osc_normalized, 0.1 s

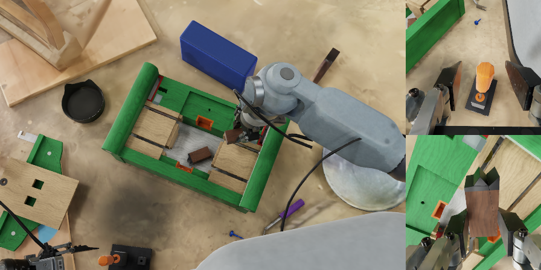R 372 -84 205, 0 20 -98, -100 -1 0, 30. L 137 288 275, 0 -76 -65, -100 0 -1, 47. Camera 109 56 1221, 26 -5 -96, -20 -98 0

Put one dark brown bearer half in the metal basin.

[-0.074, -0.172, 0.001, -0.003, 0.001, -0.100, 0.65, 0.000, 0.000, 0.000, 0.000, 0.000, 0.000, 0.05]
